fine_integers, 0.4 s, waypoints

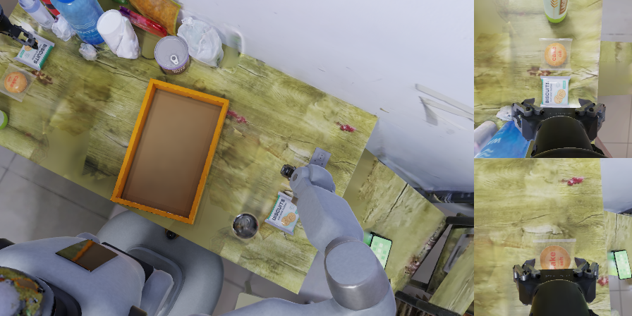R 469 -330 25, 17 1 -99, 0 -100 0, 89. L 457 579 94, 0 0 -100, -1 100 0, 101. Camera 258 -224 1383, 13 7 -99, 44 -90 0
46939,-32962,2474,-31250,-36,-2699,8904,45654,57876,9414,110,-31392,52,10093

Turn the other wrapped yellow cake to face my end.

46939,-32962,1474,-31271,13,-2679,10180,45599,57943,9414,203,-31411,-16,10180
